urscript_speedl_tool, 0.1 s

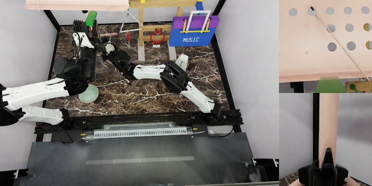R -220 657 572, -66 -21 72, 74 -2 67, 19. L -175 406 438, 8 -35 93, 100 4 -7, 24. Camera 878, -1 92 38, 100 1 0

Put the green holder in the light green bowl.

speedl(in_tool([0.000, 0.000, 0.000, 0.00, 0.00, 0.00]), a=5) # right
rq_move(255) # right
speedl(in_tool([0.003, -0.003, 0.005, 0.00, 0.00, 0.00]), a=5) # left
rq_move(255) # left
